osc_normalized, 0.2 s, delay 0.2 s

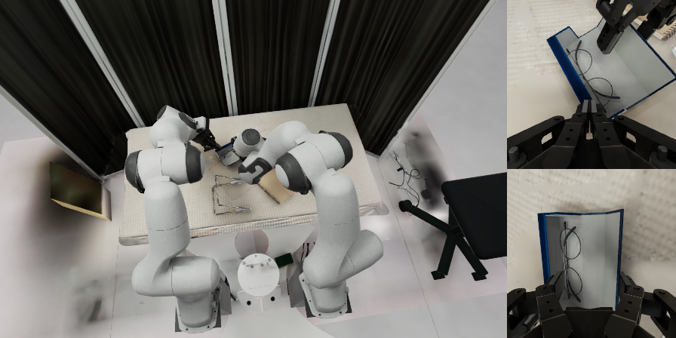R 583 45 64, 36 18 -91, -82 -40 -41, 60. L 638 144 63, -5 -59 -81, -100 5 2, 2. Camera -160 20 1255, 48 -3 -88, -10 -100 -2

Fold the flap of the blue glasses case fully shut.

[0.038, 0.018, -0.012, 0.000, 0.000, 0.000, -0.41, -0.018, -0.009, -0.005, 0.000, 0.000, 0.000, 0.97]
